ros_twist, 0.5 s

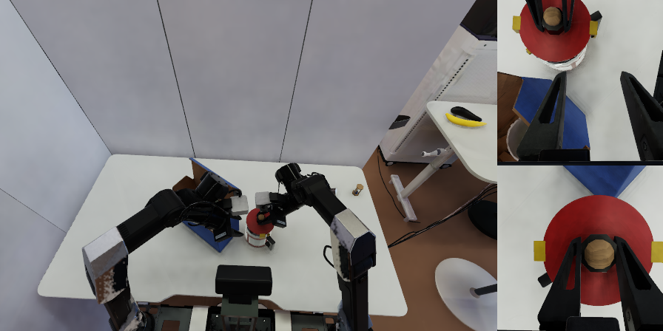R 293 -47 148, -9 64 -77, 99 14 0, 28. L 234 21 213, 14 -63 -76, -98 -20 -1, 47. Camera -45 -3 853, 62 1 -78, 5 -100 3

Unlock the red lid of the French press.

right_twist: {linear: {x: 0.000, y: 0.000, z: -0.020}, angular: {x: 0.01, y: -0.01, z: 0.14}}
right_gripper: {position: 0.000}
left_twist: {linear: {x: 0.000, y: 0.000, z: 0.000}, angular: {x: 0.00, y: 0.00, z: 0.00}}
left_gripper: {position: 0.048}
